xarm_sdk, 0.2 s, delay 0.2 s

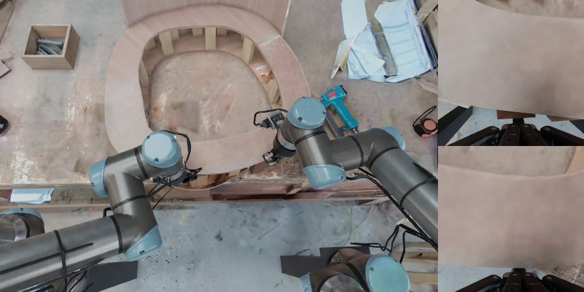R 348 -230 141, -2 -1 -100, 42 -91 0, 0. L 283 84 131, -1 0 -100, 5 -100 0, 0. Camera 80 -16 999, 34 -3 -94, -3 -100 2
right.set_servo_cartesian([348.5, -229.5, 140.9, -179.9, 1.2, 24.8])
right.set_gripper_position(0)
left.set_servo_cartesian([283.2, 84.2, 130.7, 179.8, 0.4, 3.0])
left.set_gripper_position(0)

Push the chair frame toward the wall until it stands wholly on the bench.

right.set_servo_cartesian([361.3, -228.6, 143.3, -179.9, 1.1, 24.9])
left.set_servo_cartesian([296.9, 85.1, 133.1, 179.6, 0.1, 3.1])
left.set_gripper_position(4)
